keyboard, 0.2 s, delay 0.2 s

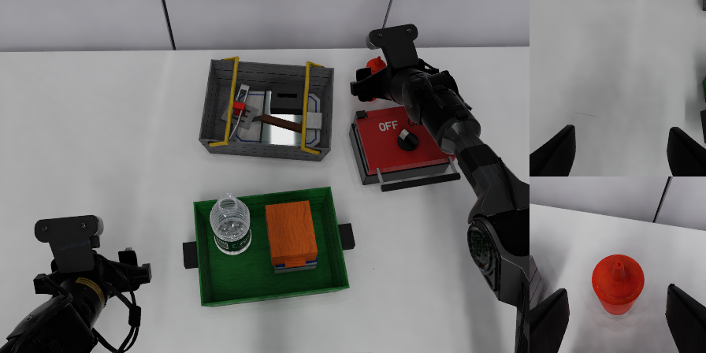R 203 829 588, -14 71 69, 98 0 20, 64. L -224 775 237, -6 79 61, 100 -1 10, 59. Camera 924, 0 90 43, 100 0 0

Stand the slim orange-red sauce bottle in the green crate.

R> a1 f4 w5 x1
